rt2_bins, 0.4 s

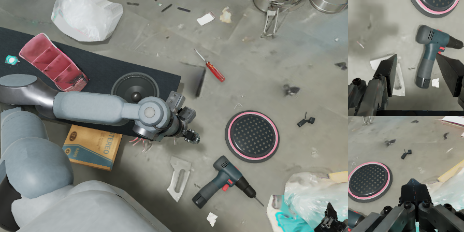R 421 -346 214, 80 19 -57, 23 -97 -1, 0. L 352 103 127, 27 -30 -91, 11 -93 34, 50. Camera 126 5 1039, 26 21 -94, 62 -78 0

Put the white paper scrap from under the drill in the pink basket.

0 128 128 128 128 128 128 255 101 72 87 129 149 122 128
